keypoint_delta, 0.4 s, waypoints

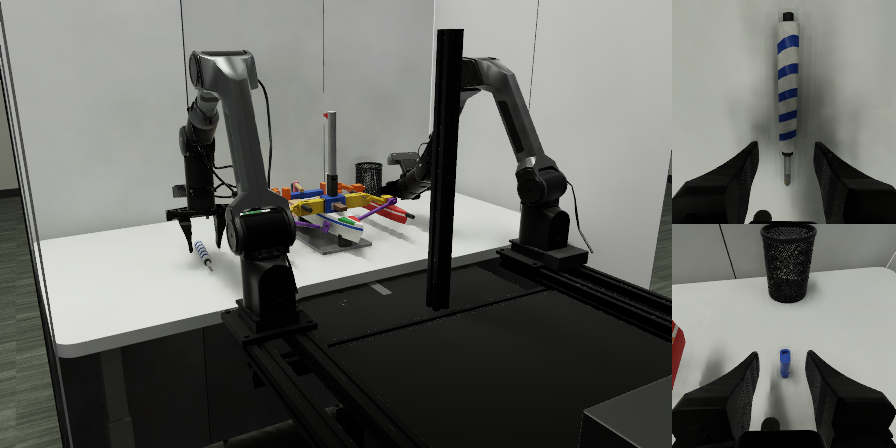R 156 398 1548, -31 49 81, 93 0 36, 41. L -284 408 1190, 0 100 -1, 93 1 36, 49. Camera 453, 0 29 96, 100 1 0

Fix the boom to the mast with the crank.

R497523514538500515462500485 L502530500503499504495500500
